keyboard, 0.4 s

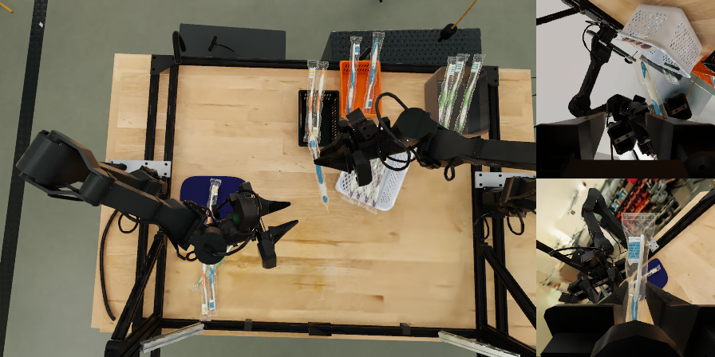R 111 659 108, -96 18 -20, 0 76 65, 18. L 48 675 -11, 95 14 28, -31 49 82, 42. Camera 873, 0 100 10, 100 0 0

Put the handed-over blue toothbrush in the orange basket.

R> d17 f30 w106 k2 e21 l19 x18 L> a44 f22 s3 i26 e16 j20 x1
